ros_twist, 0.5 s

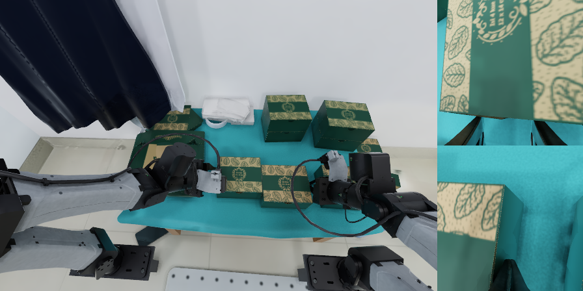R 216 -240 58, 48 33 -81, 17 -95 -28, 0. L 244 52 54, 45 -58 -68, -84 -1 -55, 36. Camera -22 6 623, 55 5 -83, 5 -100 -3

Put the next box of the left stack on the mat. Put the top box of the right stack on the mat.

right_twist: {linear: {x: 0.000, y: -0.002, z: 0.001}, angular: {x: 0.01, y: -0.01, z: 0.00}}
right_gripper: {position: 0.000}
left_twist: {linear: {x: 0.001, y: 0.002, z: 0.000}, angular: {x: 0.00, y: 0.00, z: 0.00}}
left_gripper: {position: 0.036}
